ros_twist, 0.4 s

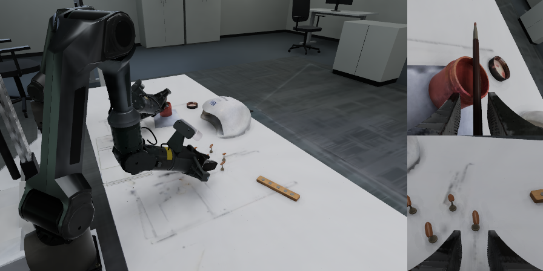R 341 -169 47, 89 8 -45, 9 -100 0, 22. L 365 223 56, 72 56 -41, 65 -33 68, 23. Camera 58 -661 458, 42 76 -50, 88 -48 0

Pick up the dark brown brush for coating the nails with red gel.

right_twist: {linear: {x: 0.000, y: 0.000, z: 0.000}, angular: {x: 0.00, y: 0.00, z: 0.00}}
right_gripper: {position: 0.023}
left_twist: {linear: {x: -0.001, y: 0.001, z: -0.002}, angular: {x: 0.00, y: 0.00, z: 0.00}}
left_gripper: {position: 0.024}
